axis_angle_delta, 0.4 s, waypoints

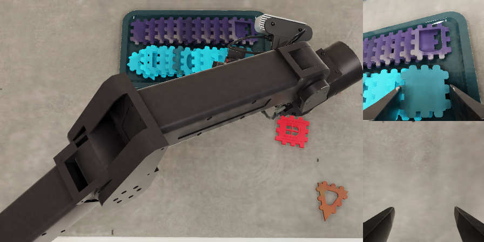R 201 -372 99, 20 0 -98, 0 -100 0, 65. L 370 -98 29, 67 25 -70, 1 -94 -34, 51. Camera -9 12 701, 37 0 -93, 0 -100 0

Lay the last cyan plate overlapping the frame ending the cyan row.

right position: 0.0 0.0 0.0; gripper: 6.5
left position: -0.1 -0.2 -0.3; rotation: -0.05 0.03 -1.00 0.1; gripper: 6.5
